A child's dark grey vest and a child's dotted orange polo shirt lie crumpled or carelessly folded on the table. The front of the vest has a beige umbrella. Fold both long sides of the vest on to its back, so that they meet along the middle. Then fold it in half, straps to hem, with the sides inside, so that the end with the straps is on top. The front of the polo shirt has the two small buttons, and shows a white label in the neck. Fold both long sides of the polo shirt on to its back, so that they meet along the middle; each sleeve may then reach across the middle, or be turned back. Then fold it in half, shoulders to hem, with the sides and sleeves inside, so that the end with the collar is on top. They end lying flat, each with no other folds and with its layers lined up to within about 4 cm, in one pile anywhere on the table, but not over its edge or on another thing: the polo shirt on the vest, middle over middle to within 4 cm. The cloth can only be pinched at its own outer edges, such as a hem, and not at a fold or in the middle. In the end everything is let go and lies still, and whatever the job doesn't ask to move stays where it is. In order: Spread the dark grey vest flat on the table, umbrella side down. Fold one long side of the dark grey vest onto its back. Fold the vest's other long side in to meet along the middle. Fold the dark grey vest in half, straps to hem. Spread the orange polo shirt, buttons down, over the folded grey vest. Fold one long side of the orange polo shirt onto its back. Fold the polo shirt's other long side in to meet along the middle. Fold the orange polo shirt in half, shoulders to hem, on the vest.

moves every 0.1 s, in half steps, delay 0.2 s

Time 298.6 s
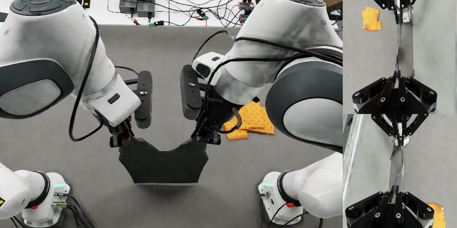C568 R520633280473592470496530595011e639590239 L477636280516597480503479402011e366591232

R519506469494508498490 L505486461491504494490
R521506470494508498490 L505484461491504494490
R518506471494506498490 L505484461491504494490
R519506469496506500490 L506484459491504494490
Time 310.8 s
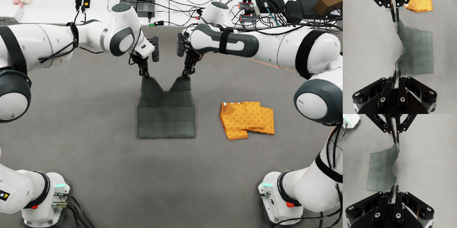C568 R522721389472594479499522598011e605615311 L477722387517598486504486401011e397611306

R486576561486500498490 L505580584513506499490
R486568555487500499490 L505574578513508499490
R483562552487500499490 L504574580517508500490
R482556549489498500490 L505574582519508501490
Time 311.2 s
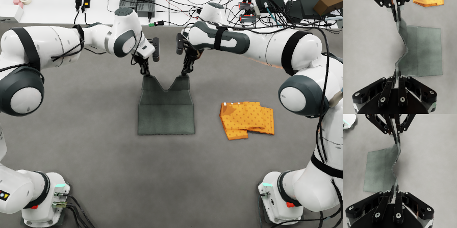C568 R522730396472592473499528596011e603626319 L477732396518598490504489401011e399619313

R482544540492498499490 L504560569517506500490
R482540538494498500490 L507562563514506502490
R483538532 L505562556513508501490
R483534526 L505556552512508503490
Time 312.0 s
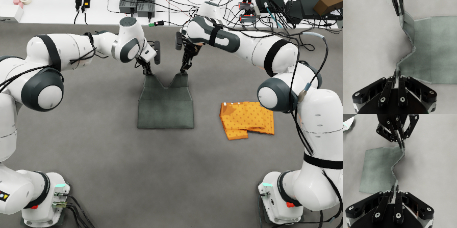C568 R522739406472590467498534594011e600646329 L477749408518598497504497400011e403632320

R487522505 L503532529506508500490
R486520503 L502526527508508501490
R487518501 L500524526508506501490
R487518501 L501524524507506503490
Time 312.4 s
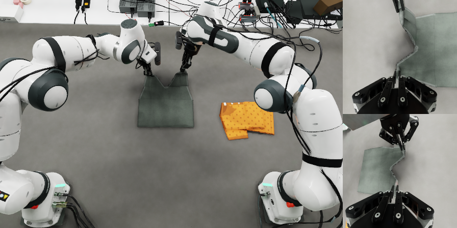C568 R522741408471590467498534594011e599650330 L477753410518598497504497400011e404636322

R487518501 L499524523506506502490
R486518498 L499522523506506502490
R486518497 L500518522506506502490
R485516494 L499514519506508502490
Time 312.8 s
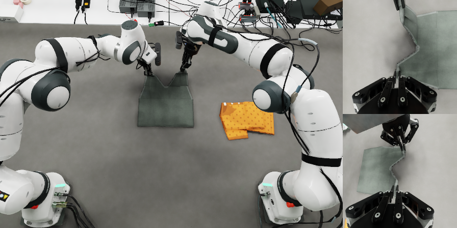C568 R522742410471590467498534594011e599653330 L478755411518598498504497400011e404638323

R485514494 L498510516506508502490
R486512492e486522498 L498508514506508502490
R486512492 L497508512506508502490
R486512492e486520497 L498508510506506502490
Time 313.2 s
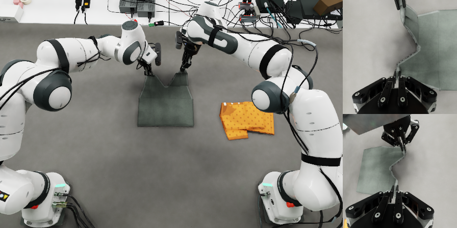C568 R522742410471590467498534594011e599654330 L478755412518598498504497400011e404639323

R491510496 L499508508
R494506498 L501504507
L500502504
R503498503
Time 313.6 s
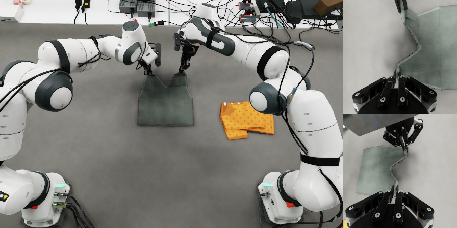C568 R520744409473590467498534594011e597655330 L477756413517599500501500400011e405640323

R504496502
R504496502
hold
hold
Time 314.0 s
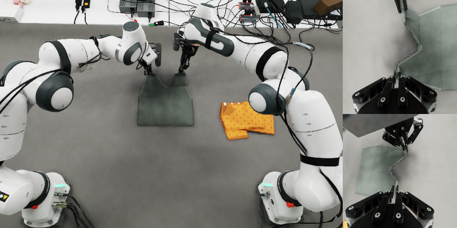C568 R520744409473591467499534594011e597656330 L478756414517599500501500400011e405640323

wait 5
R497500497
R497498497497500501538 L499498497498500499539
R497498497497500501538 L499498497498500499539
R498496499497500501538 L499496497498500499539
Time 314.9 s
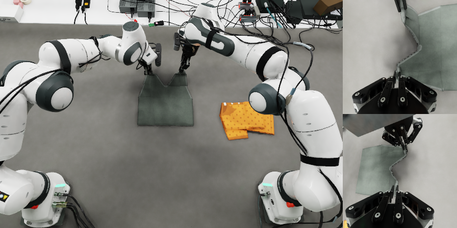C568 R520744409473591467499534594011e597656330 L478756414517599500501500400011e405640323

R497494503499502502527 L499494497498500499528
R500488506502502501515 L497482497498500499515
R501482509 L495472496
R501480509511502500500 L496462494
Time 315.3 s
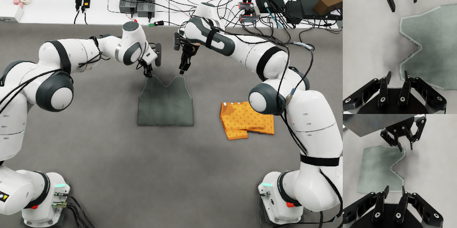C568 R521743409473590466499534594049e597655330 L477756414517599500501500400050e405640323

R499478508519502501500 L496456490
R500484504517500500500 L495462487
R504496491524498499500 L496468479
R507504483529496497500 L494476472
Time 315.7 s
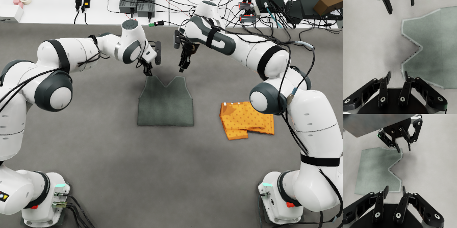C568 R519741412471592472500529596049e597652329 L478753416518598502501502400050e404639323

R509512482529496497500 L493482469495500502500
R514514476530494495500 L495484465493500501500
R521512476531494493500 L496482466
R525510482531494493500 L498482467
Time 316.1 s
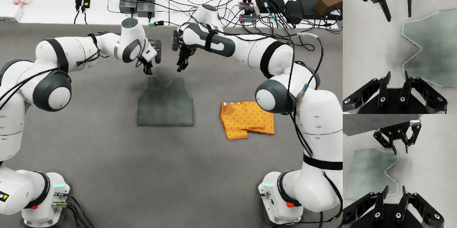C568 R516742412470594484501517598049e597643326 L478752415518598502501502400050e404638323

R528508483526496493500 L498482469
R529506486524496495500 L498482469
R530502491517496494500 L497482471
R531498493513496495500 L497484471
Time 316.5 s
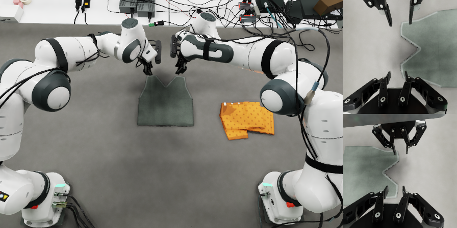C568 R515744411470595493501507600049e597636323 L478751414518598502500502400050e404637322

R530496495509496493500 L498484473
R529494499509496495500 L497484475
R526496500509496495500 L497484475
R524496499509496495500 L497486475
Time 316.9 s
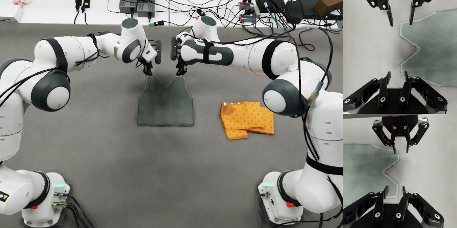C568 R516745410471595497501504600049e597633321 L478751414518598502500502400050e404636322

R522498494506496496500 L496486477
R517500490 L497488481
R510504491 L496492490
R505504493 L498498495
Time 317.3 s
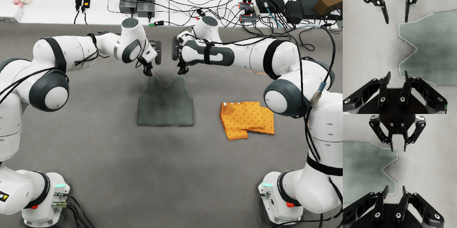C568 R519744411472596500499500600049e597631320 L478750411517599500500500400050e404635321

R500506500
R497504503 L501506503
R496502505 L503504503
R496502505 L505504504
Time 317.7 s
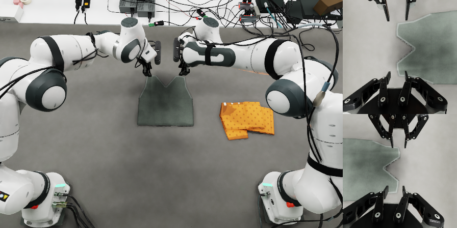C568 R520744410473596499499500600049e598630320 L477749410516599499501499400050e403633321

R496502505 L507502505
R496502505 L507502505
R496502505 L507504505
R496502505 L504504506
R496502505 L504504506
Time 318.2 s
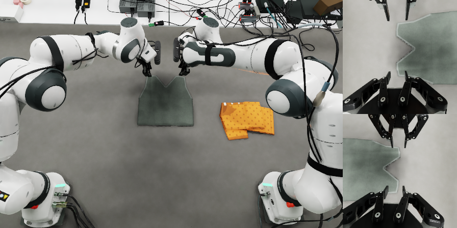C568 R520744410473596499499500600049e598630320 L477749410517599499501499400050e403634321

R498522506 L507514505
R500538506 L507522505
R500548506 L507528505
R500552506 L509530506
R499546508 L511528509
R498538510 L513524512
R498528510 L513520512
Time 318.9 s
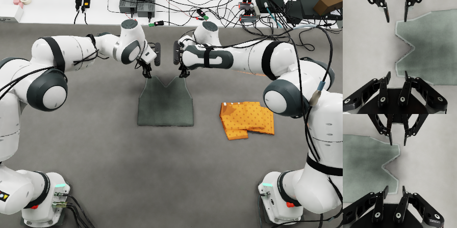C568 R520751409473596499499500600049e597632321 L477752409517599498501498400050e403635321

R498524510 L512518513
R496516509 L510514513
R496516509 L510516513
R497518507 L510520513
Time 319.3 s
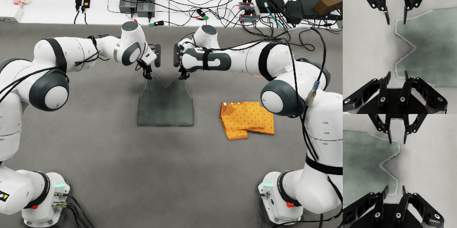C568 R521755410473596500499500600049e596635322 L477754409517599498501497400050e404636322

R497518507 L511522511
R497516507 L510518513
R497510507 L510514513
R495506507 L510508513
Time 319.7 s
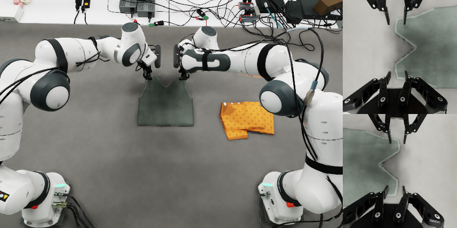C568 R521756410473596500499500600049e596636322 L477756409517599498502497400050e404637322

R495504507 L510506513
R495504507499500502460 L508506512506502500460
R496504505499500502460 L507506509504502500460
R497504503499500502460 L503506508504502502460
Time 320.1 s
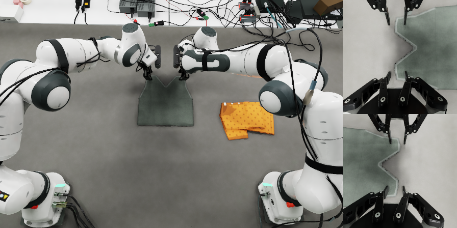C568 R520757410473596500499500600047e596636323 L478756410518598498502498400049e404638323

R497502501499500502467 L498504506504500502467
R498500499497500501483 L496502505502500501482
R498498499497500501487 L493504501501500503487
R497498497497500501487 L493502501501500503487
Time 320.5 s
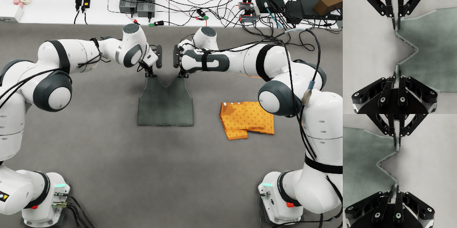C568 R520758411473596500499500600013e596637323 L479757410518598500501499400013e405639323

R498498495497500501487 L493502501501500503487
R499498493 L494502500
R499498493 L494502500
R500498494 L494502498
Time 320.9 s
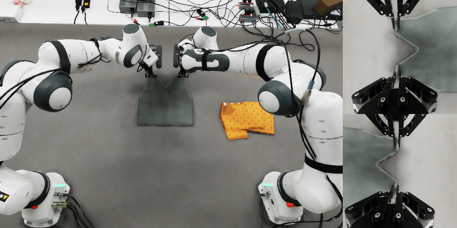C568 R520757411473596500499500600013e596638323 L479757411518598500501500400013e405639323

R502498496 L494502498
L494502498
L494502498
L494502498
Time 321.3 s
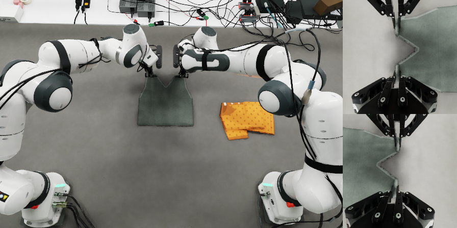C568 R520758411473596499499500600013e596638323 L479757411518598500501500400013e405639323

L494502498
L494502498
L496502498
L496502498
L497502497
L497502497
L497502497
L497502497
L497500497
L497500497
R500484494 L497486490
R500470489 L500470485
